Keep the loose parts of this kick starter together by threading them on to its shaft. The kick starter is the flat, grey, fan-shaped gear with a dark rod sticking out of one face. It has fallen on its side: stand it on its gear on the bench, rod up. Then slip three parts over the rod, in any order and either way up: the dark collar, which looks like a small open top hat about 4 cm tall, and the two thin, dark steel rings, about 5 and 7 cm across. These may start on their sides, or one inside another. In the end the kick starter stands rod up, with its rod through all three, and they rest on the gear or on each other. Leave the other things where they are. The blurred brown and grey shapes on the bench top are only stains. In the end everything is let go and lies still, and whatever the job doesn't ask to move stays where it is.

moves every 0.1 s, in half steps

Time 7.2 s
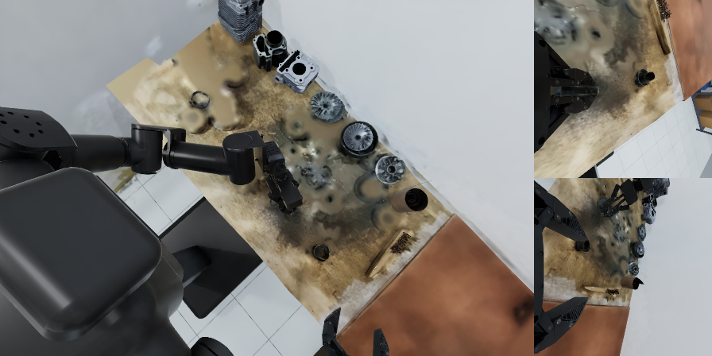C579 R559673197536559572590499456103e454653147 L521717262526582449409503459013e419662298

L497504510499498498509e495492529
L487480535
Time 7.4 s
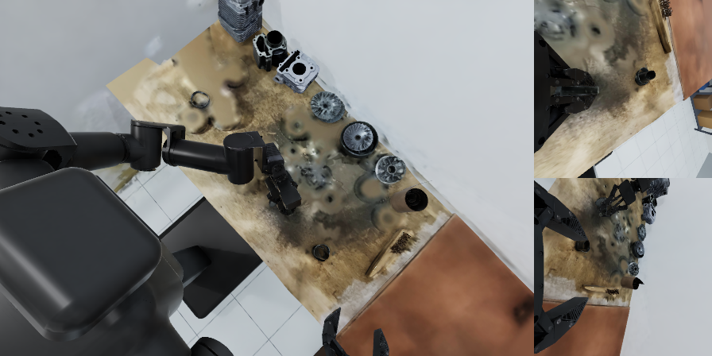C579 R559673197536559572590499456103e454653147 L520718262525582449409503459013e418661300

L485472549498500497500
L480478549491500495500
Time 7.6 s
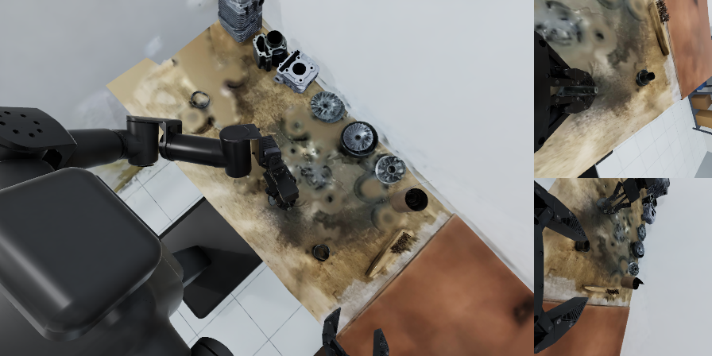C579 R559673197536559572590499456103e454653147 L519715266526581448409503460013e416661303

L477492556483498491500
L473504557479498489500
